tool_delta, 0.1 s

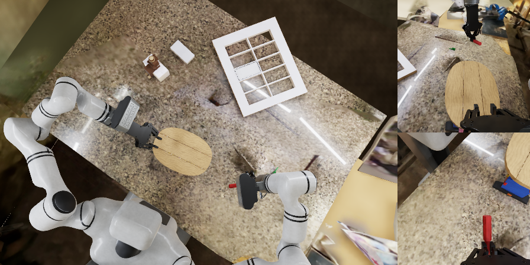R 169 1000 -74, -24 97 -9, -12 6 99, 9. L -141 943 74, 62 71 -33, -38 -10 -92, 27. Camera 1163, 1 99 11, 100 -1 0

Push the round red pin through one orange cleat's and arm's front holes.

R533516497499503508491 L508505502499503500501
